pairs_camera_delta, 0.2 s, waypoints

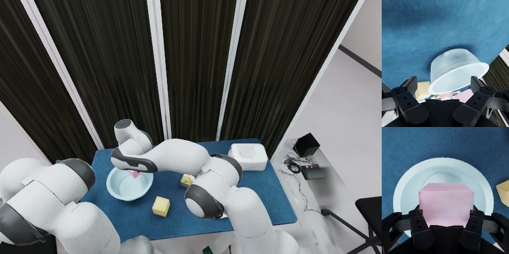R -304 215 1062, -5 70 71, 73 51 -45, 57. L -538 334 978, 63 22 75, -18 -89 41, 85. Camera 1106, 2 -69 -72

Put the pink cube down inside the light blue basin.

R: position x=-10 y=+7 z=+12 rotation rx=-0.1 ry=+2.7 rz=-0.3 grip=-40 | L: position x=+0 y=+0 z=+0 rotation rx=-0.3 ry=+0.0 rz=-0.1 grip=-1
